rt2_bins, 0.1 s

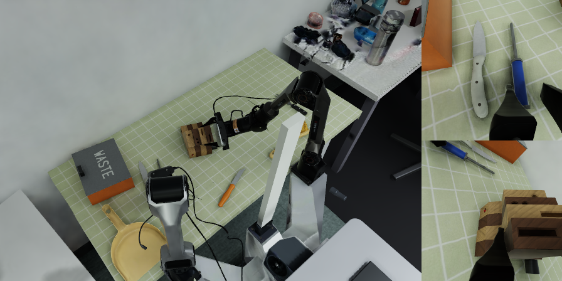R 332 -75 92, 63 57 -53, 76 -31 57, 64. L 277 157 32, 65 -25 -72, -36 -93 -1, 39. Camera -321 443 1147, 47 -39 -79, -64 -77 0

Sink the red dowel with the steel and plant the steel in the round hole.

0 128 128 128 128 128 128 122 129 127 126 128 128 128 153
